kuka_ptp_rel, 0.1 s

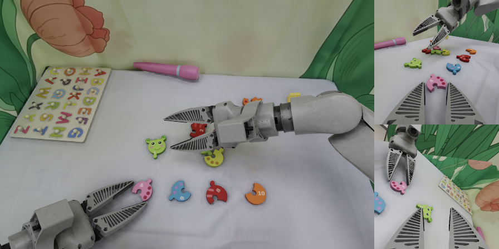R joints -35 -34 -43 -66 3 37 58, 539 49 85, 9 90 -43, 75 23 62, 62. L joints 108 27 -13 -123 -10 16 -47, 399 138 16, 58 -68 -45, -76 -65 0, 53. Camera 268 -11 562, 52 5 -85, 5 -100 -3

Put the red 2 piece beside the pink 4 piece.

R: GRIP(63.6)
L: PTP_REL {A1 0.93, A2 0.19, A3 -1.96, A4 -2.92, A5 -1.15, A6 2.35, A7 -0.32}
L: GRIP(54.5)
